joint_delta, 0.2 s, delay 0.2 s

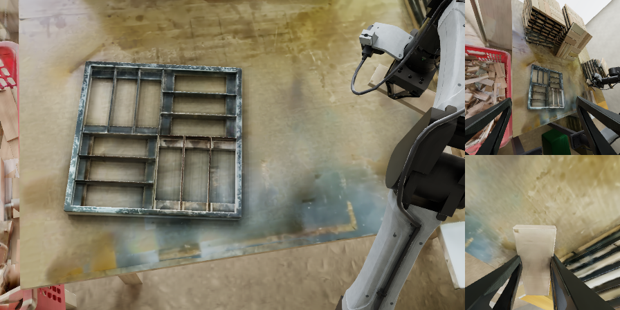R joints -18 135 133 -85 0 -76, 443 -375 124, 5 -2 -100, 84 -53 5, 43. L joints 41 78 97 -82 46 16, 279 309 353, 70 -35 -62, 1 -87 50, 98. Camera -2 4 852, 38 -9 -92, -3 -100 8

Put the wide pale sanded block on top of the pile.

R445449439480498677457
